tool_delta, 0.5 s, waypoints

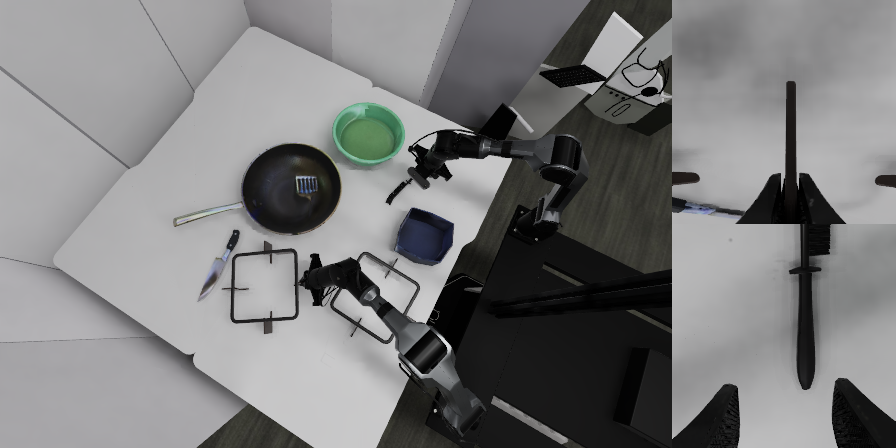R 292 977 496, 4 98 18, -70 -10 71, 41. L -96 998 134, -55 84 -1, 6 2 -100, 4. Camera 1095, 0 95 30, 100 0 0

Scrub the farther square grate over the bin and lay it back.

R500500500500500500501 L530502526498512499496
